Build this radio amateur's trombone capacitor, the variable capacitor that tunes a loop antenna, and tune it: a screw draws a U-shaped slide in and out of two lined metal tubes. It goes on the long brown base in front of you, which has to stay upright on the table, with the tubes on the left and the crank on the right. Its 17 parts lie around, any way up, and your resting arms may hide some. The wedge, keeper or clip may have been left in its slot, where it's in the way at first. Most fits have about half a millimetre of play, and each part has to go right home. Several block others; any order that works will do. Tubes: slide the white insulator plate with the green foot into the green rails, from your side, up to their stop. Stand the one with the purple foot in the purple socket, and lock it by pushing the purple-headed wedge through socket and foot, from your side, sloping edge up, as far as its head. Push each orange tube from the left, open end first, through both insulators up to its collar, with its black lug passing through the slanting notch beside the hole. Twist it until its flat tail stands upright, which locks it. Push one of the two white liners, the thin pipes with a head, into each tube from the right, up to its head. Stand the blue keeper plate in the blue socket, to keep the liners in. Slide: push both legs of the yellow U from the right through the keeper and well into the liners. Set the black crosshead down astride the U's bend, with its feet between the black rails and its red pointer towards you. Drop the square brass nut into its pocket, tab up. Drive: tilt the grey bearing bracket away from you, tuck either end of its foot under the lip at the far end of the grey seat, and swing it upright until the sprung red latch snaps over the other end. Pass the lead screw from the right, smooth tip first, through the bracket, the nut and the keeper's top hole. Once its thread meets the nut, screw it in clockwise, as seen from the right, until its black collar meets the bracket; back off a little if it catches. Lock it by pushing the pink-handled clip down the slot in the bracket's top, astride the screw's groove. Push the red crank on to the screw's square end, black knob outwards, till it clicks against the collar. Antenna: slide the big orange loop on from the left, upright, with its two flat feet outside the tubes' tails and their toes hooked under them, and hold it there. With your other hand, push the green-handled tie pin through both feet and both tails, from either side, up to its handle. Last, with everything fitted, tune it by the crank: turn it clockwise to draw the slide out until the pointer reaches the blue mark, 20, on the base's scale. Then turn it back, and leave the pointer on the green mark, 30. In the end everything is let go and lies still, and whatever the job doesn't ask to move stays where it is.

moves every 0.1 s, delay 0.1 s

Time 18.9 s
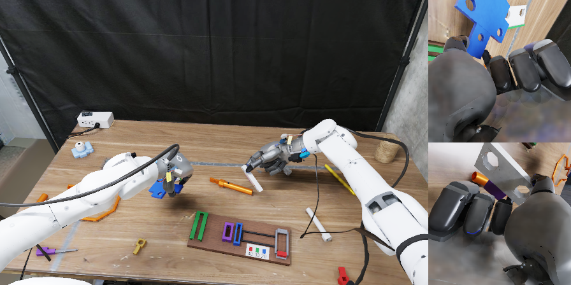C542 R531679418431547445500424435043e589621327 L470677395465591524546495589028e398617294

R480495505480519513490 L478555503503503518490
R480499504480518512490 L482555501502503515490
R483502504482517511490 L488551499501502510490
R484502504483516511490e492503500 L493550495499501506490
R491501502490509507490 L497532494499500503490
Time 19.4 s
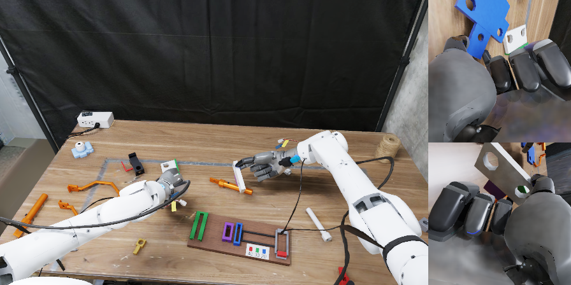C542 R522679420409514460502407463043e584622328 L462699398447578532550499587028e402624295

R498501500497503502490 L499515494
R499497502 L500504496
R499496502 L500503497
R501498502 L500503497
R500497502 L500503497
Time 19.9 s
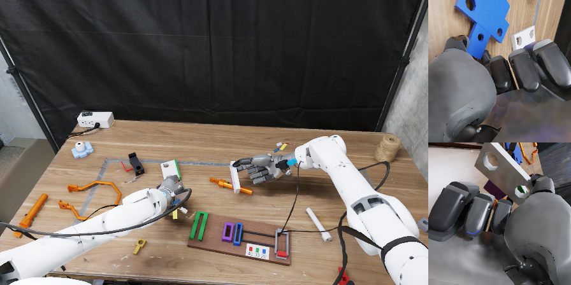C542 R521680420408511462503406466043e584622328 L462703398446578531550500587028e403626295

R500497502 L499503497
R500497502 L499503497
R500497502 L500503497
R500497502 L500503497
R500497502 L500503497
R500498501 L500503497
L500503497
L500502498
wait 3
L500503499
L500506499
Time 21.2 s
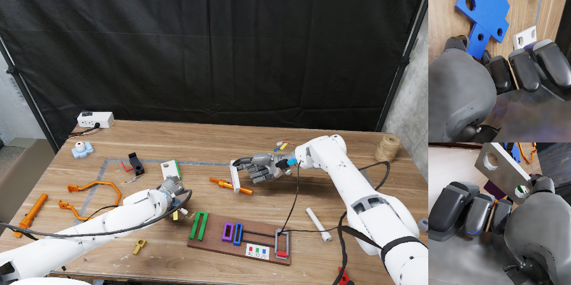C542 R521679420408511462503406466043e584622328 L462703397445578531550500587028e403627294

L500506500
L500506500
L500506501
L500505500
hold
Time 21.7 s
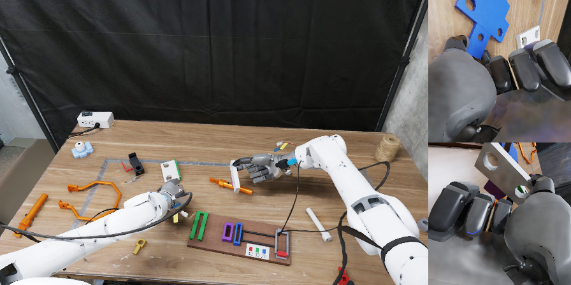C542 R521679420408511462503406466043e584622328 L462706397446578531550500587028e404627294

L499501499499500500514
hold
L499500499500500500515
L500500499500500500509
L500501499500500500505
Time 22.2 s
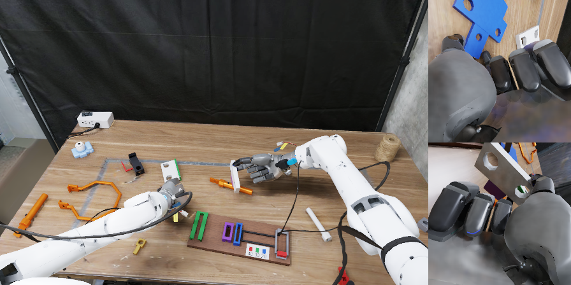C542 R521679420408511462503406466043e584622328 L462705397446578531550500587041e404627294

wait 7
L501500498
L502498498
L510487494
L517476491
L528465497501507500500
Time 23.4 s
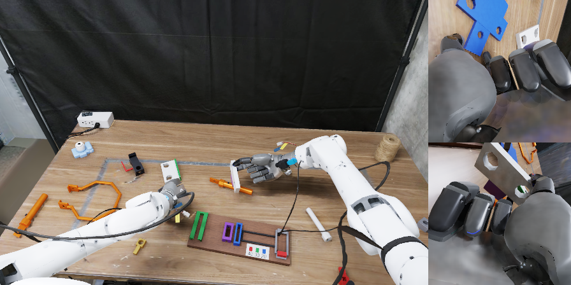C542 R521679420408511462503406466043e584622328 L465702394445578530550501587042e404627295

L534459504503512501500
L541456511505518502500
L547457514505522502500
L548463515505522502500
L546467516506520502500
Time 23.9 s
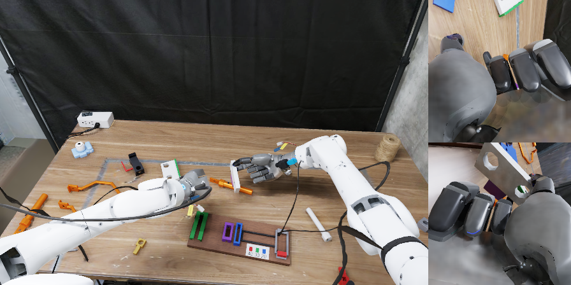C542 R521679420408511462503406466043e584622328 L485685396455575550574500567042e406623303

L546472515506520503496
L547473514505521503500
L546475514505521502500
L544476516505520502500
L549484516506523503500
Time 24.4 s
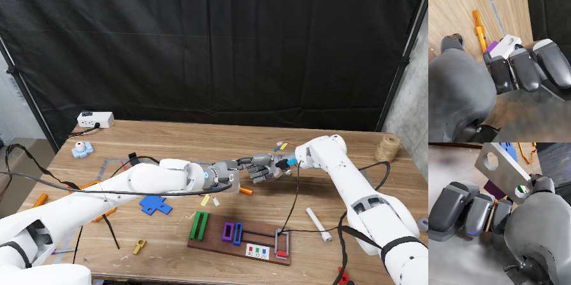C542 R521679420408511462503406466043e584622328 L508676400474569568593499536041e413621315

L556489517506526503500
L535494511503515502500
L512494507502504501500
L500496504
L499498502
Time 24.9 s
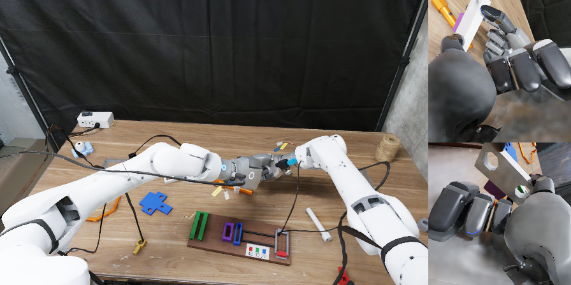C542 R521679420408511462503406466043e584622328 L522674403489564576599501514041e421619324

L499498502
L500498502
L499498502
L499498502
L500498502
L500498502
L499498502
L500497501
L500497501
L500498502
L500498502
L500497501
L500497501
L499498502
L500498502
L500497502
L499497502
L499498502
L500498501
L500498501
L499498502
L496504509
L494508515500500499500
L493509516
L496507514
L498505511
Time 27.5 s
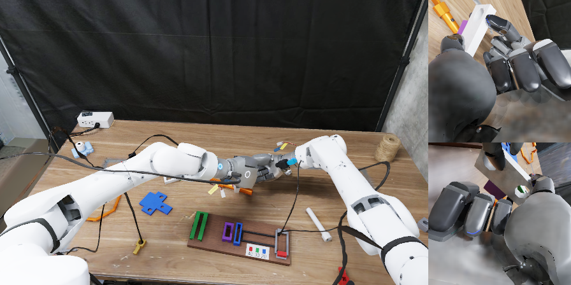C542 R521679420408511462503406466043e584622328 L520677408489565576599500514041e422619324

L499504509
L499503508
L499502508
L499502508500500499494
L499502508500500499494
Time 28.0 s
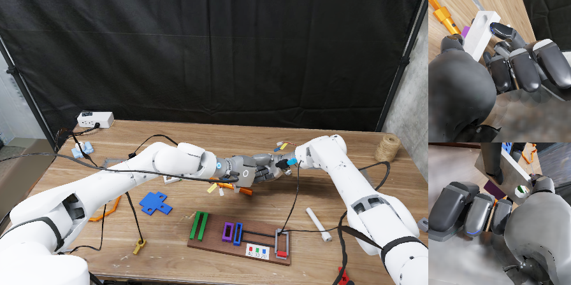C542 R521679420408511462503406466043e584622328 L520680411489565575599500514039e423619325

L499502507
L500500504500500500489
L501498503501500500489
L501497502
L501498501
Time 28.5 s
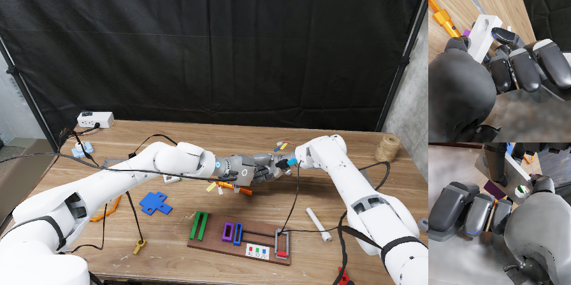C542 R521679420408511462503406466043e584622328 L519681413490565576599499514023e424619326

L501498501
hold
hold
L500498501500500500488
L500498501500500500488
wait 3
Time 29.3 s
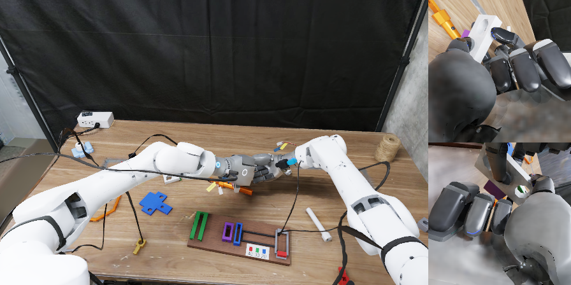C542 R521679420408511462503406466043e584622328 L519681413490565576599500514013e424619326

hold
L500499501500500500489
L500499500500500500489
L500499500500500500490
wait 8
R501500500500500500514
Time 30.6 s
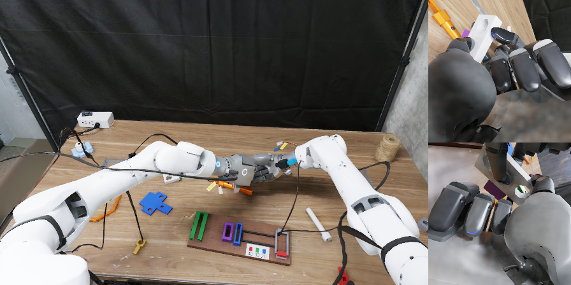C542 R521679420408511462503406466043e584622328 L519681413489565575599500514013e424619326

R501499500500500500505
R501499500500500500519
R500499500500500500516
R501499501500500500509
R503498501
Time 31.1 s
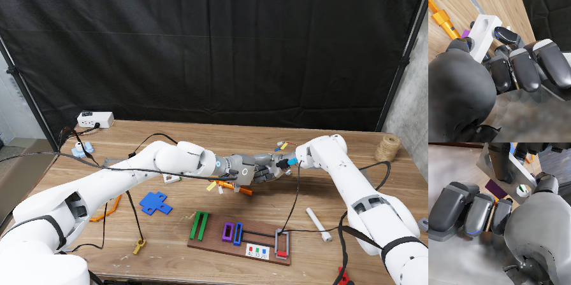C542 R522679420408511462503406466058e584621328 L519681413490565576599500514013e423618326

R511496505 L498500485496503500490
R518495509 L497499470493507500490
R521495511 L495498469493508500490
R520495510 L494497469493508500490
R518494510 L494497467492508501490
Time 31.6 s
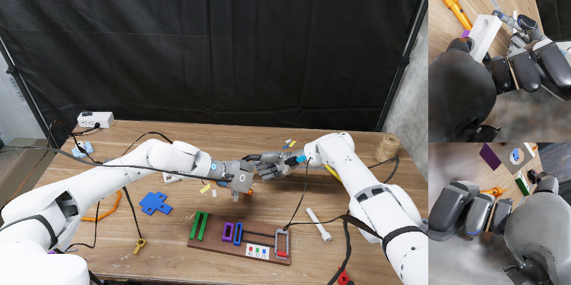C542 R531679423408512463502406465058e583615332 L518680401497572569600500504013e420616325

R517494510 L495497469492507501490
R509494506 L495496469493508500490
R501496502 L494496467492508500490
R498498500499498501500 L494498468492507500490
R498498500499497502500 L496500474494507500490
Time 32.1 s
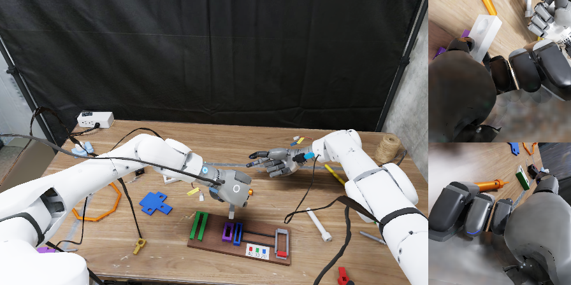C542 R535678425408512464501406465058e581608336 L515679384505582557599501490013e415612323

R499498501 L496502478495506501490
L496502481495505501490
L498501484496504500490
L499501492
L499506496
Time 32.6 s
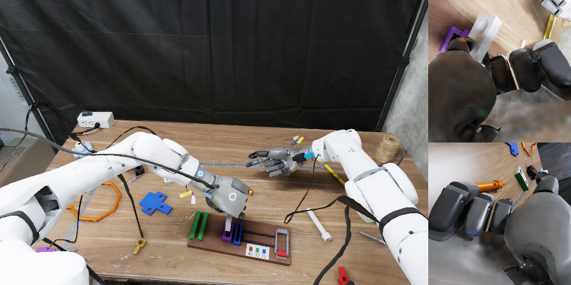C542 R535677425408512464501406465058e580608336 L514679376509585551598500482013e414611323

L499508497
L499510496
L499510495498501500490
L499510496
L499510498
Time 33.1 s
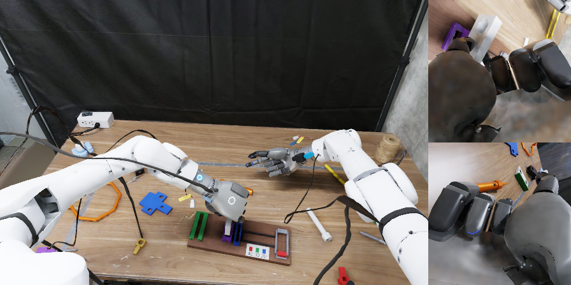C542 R535677425408512464502406465058e580608336 L513683375510586550598500481013e414612322

L501508497
L501505497
L501503498
L500502499
L500502499
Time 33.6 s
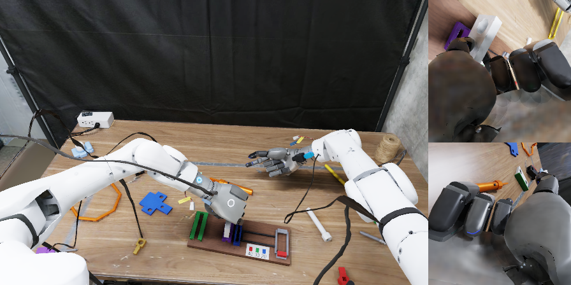C542 R535677425408512464502406465058e580608336 L514684374510586550598500481013e414613322

L500502499
L501502499
L501502499
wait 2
R500500500500500500500 L500504500
L500507500
L500508499499501500490
L500508498
L499505499
L500502500
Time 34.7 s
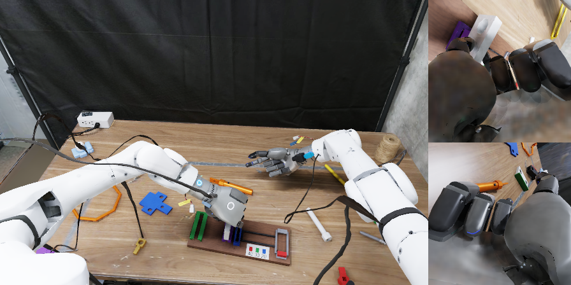C542 R535677425408512464502406465058e580608336 L513687374510587549598500480013e415613322

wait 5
L499500500
L499502500
L499504500
L499505499
L500506499
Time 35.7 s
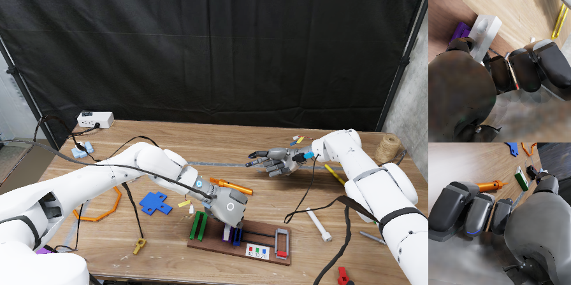C542 R535677425408512464502406465058e580608336 L513688374510587549598500480013e415614322

L500504500
hold
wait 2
L500503500
L500505501
L500508501
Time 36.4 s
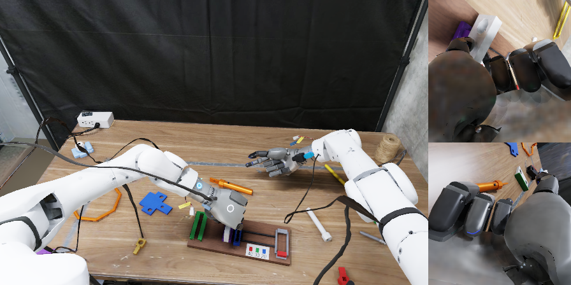C542 R535677425408512464502406465058e580608336 L514690374510587549598500480013e415614322

L500508500
L500508500
L500505500
L500505500
L500505501
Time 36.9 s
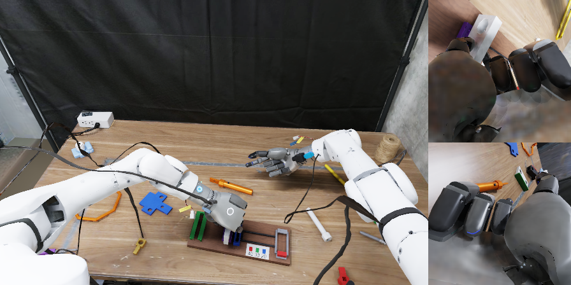C542 R535677425408512464502406465058e580608336 L514693374510587549598500480013e416616322

L500505501
L500505500
L500503500
L500502501
L500502500
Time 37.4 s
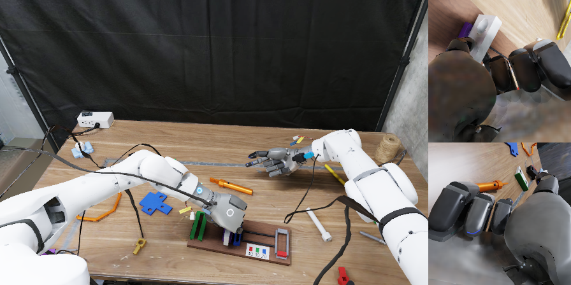C542 R535677425408512464502406465058e580608336 L514694374510587549598500480013e416616322

L500502500
L500502500
L500502500
L500502500
L500502500
L500501501
L500500501
L500500501500500500514
L500500501500500500507
L499501501501500500522
L499500500501500500517
L499500498500500500510
L498499498
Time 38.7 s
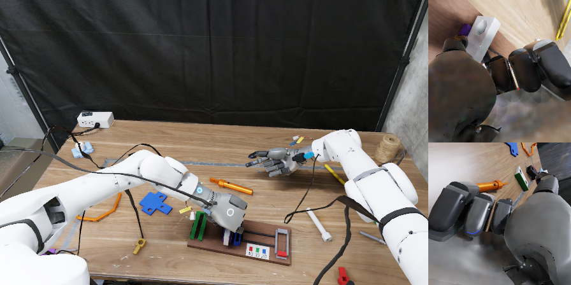C542 R535677425408512464502406465058e580608336 L514694374511586550598499480031e415616321

L497486491
L496474485
L489464490501496498500
L482460498501492496500
L472457509502486493500
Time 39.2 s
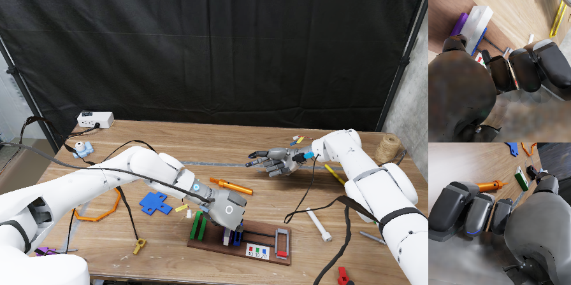C542 R535677425408512464502406465058e580608336 L511681370511586550599496486032e408611316

L466456514502483490500
L460466517502481489500
L459477517502480490500
L460490514501480490500
L462496513500480490500
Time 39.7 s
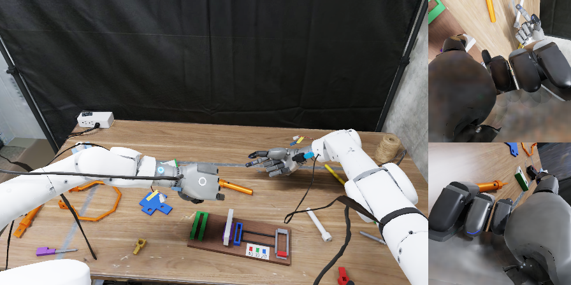C542 R535677425408512464502406465058e580608336 L495664380511582556595476517032e395602300

L460503511499480490500
L460506511500480489500
L456509508499479490500
L453511503497479491500
L449514497495479492500
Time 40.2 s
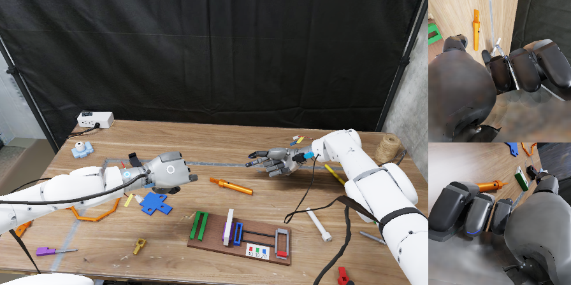C542 R535677425408512464502406465058e580608336 L477662388506580560578459547032e389597285

L440515495493476491500
L426516492492471490500e499507447
L414517489490467489500e501523434
L401518486488463489500e505534425
L389519484487461489500e508535422
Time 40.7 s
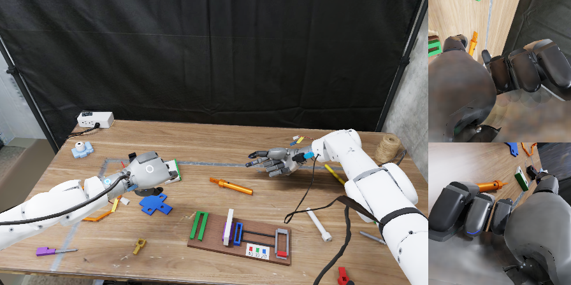C542 R535677425408512464502406465058e580608336 L461664389500583555559455567032e389601271

L386519478487462491500e510527427
L404518474488469494500
L434512472489479497500
L446507473489483499500
L450506470488485500500
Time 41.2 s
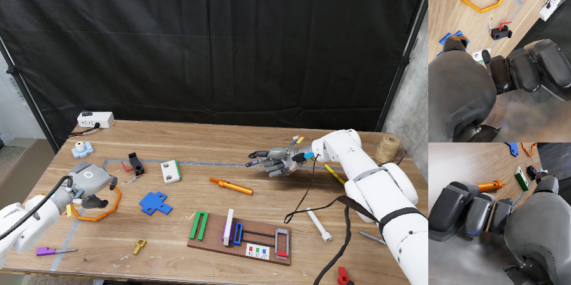C542 R535677425408512464502406465058e580608336 L419671381485593533515469594032e391609248

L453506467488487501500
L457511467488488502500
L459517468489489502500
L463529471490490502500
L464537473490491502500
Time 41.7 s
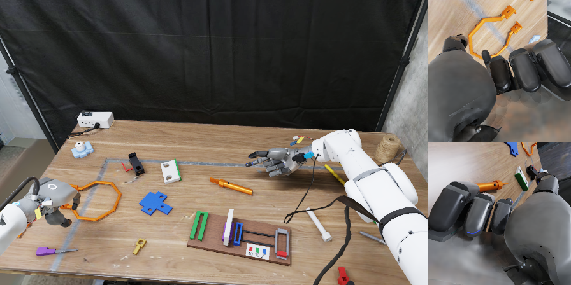C542 R535677425408512464502406465058e580608336 L399677368477597513498486599032e393607240

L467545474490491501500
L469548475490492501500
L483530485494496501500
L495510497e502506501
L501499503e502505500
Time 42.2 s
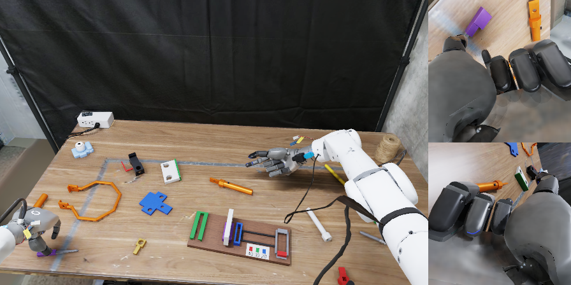C542 R535677425408512464502406465058e580608336 L385694357474597496486500599032e393608240

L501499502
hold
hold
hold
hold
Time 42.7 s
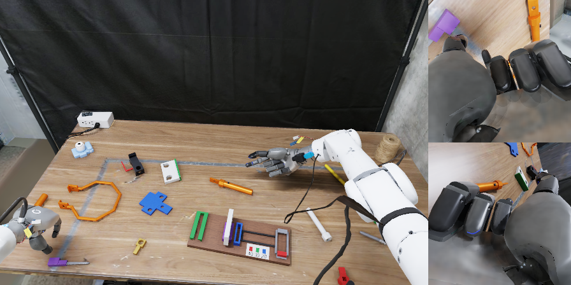C542 R535677425408512464502406465058e580608336 L385694358474597497486499599032e394609239

L513503492500502500500
L525506483500504500500
L521505486500504499500
L520506485499504500500
L521505484500504500500
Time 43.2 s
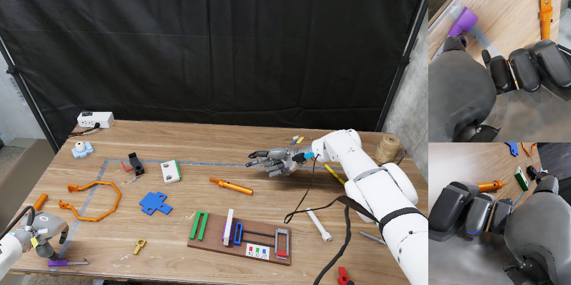C542 R535677425408512464502406465058e580608336 L392696353473596498491499600032e395609235

L520505485500503499500
L507512491
L499516497
L496517499
L497512501
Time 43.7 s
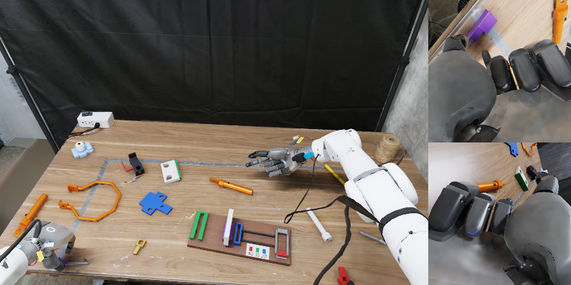C542 R535677425408512464502406465058e580608336 L396701349475597499493499600032e396610233

L497509501
L497508501
L498507501
L498507501
L499505501
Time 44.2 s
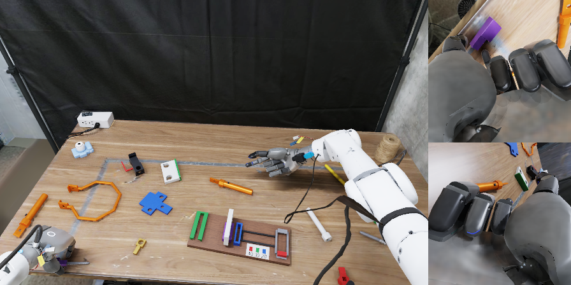C542 R535677425408512464502406465058e580608336 L395705349475597499493499600032e396611234

L499503501500501501485
L500501501500501500485
L500502501500500500489
L500502501
L500501501500500500495
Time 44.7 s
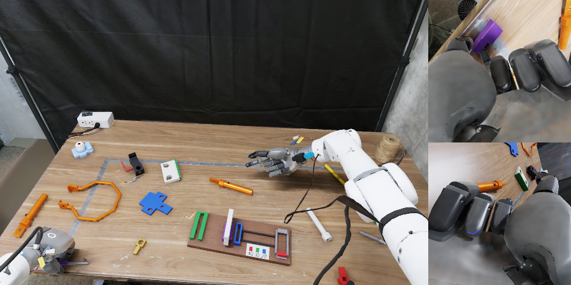C542 R535677425408512464502406465058e580608336 L394707349474597499494499600016e396611235

L500501501
L500501501500500500495
hold
hold
hold
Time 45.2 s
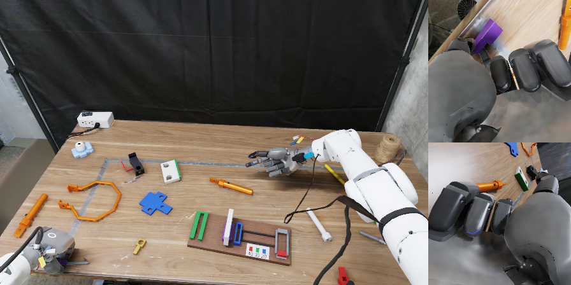C542 R535677425408512464502406465058e581608336 L394707349474597499494499600011e396611235

hold
L501500500500501500492
L501500500500500500492
L500500499500500500492
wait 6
R489499490502496499500 L501490500
R478499479503491497500 L501479500
R476500475504491497500e522539476 L501476502
